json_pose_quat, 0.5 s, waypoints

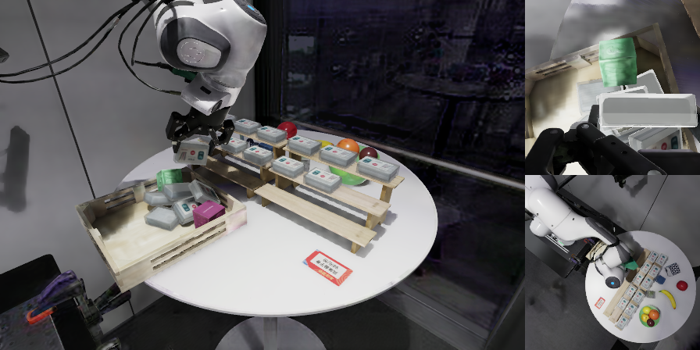R 521 100 160, -15 49 -86, 92 -25 -30, 77. Camera 200 -490 453, 60 64 -49, 73 -69 -1
{"arm": {"position": [0.521, 0.100, 0.160], "rotation": [0.253, -0.786, -0.558, -0.085], "gripper": 0.077}}

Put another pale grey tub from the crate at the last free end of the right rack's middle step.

{"arm": {"position": [0.568, -0.002, 0.158], "rotation": [0.100, -0.656, -0.723, -0.192], "gripper": 0.037}}
